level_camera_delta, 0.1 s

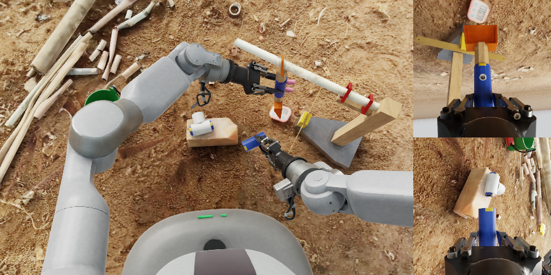R 154 1019 259, -37 72 59, -41 -69 59, 32. L 216 969 415, 90 44 -5, 7 -4 100, 32. Camera 1255, 0 97 26, 100 0 0

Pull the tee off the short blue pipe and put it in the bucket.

R500500500500500500468 L502498494499502506468
